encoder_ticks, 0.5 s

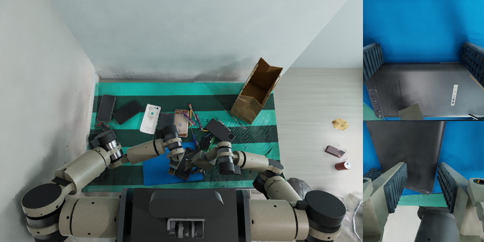R joints 134 -99 20 95 57 -90 -73, 187 -36 28, -22 40 -89, -36 -88 -31, 33. L joints -133 -114 -23 64 -31 -102 42, 227 32 3, 0 1 -100, 91 -42 0, 76. Camera 72 13 1226, 30 0 -95, 2 -100 1
3573,919,2271,3127,2699,1021,1215,33,534,746,1785,2781,1693,883,2530,76

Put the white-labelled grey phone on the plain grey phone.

3591,891,2271,3085,2705,1034,1207,30,528,783,1779,2828,1673,870,2530,76
